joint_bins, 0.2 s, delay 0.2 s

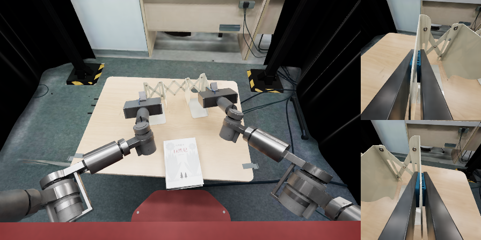R joints 139 -101 29 32 -19 -30 -110, 642 -134 138, 85 15 -50, 18 -98 0, 2. L joints -110 -103 145 -58 52 63 -85, 589 167 140, 85 15 -50, 17 -99 -2, 3. Torso joints 55. Base. Head 0 56. Camera 60 1 748, 55 0 -83, 0 -100 0

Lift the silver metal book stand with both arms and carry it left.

129 129 127 133 133 123 124 0 128 128 128 125 126 131 130 0 128 128 128 128 128 128
